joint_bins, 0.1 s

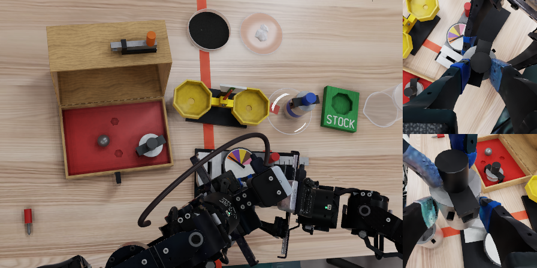R joints 20 50 -68 92 24 24 10, 203 -6 134, 19 89 -43, 98 -21 0, 40. L joints -19 -40 55 125 -37 2 59, 201 0 177, 29 -54 -79, -88 -47 0, 20. Camera 152 207 873, 20 -20 -96, -4 -98 20

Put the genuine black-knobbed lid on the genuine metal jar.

131 127 128 125 127 134 130 0 125 126 127 124 123 114 125 0
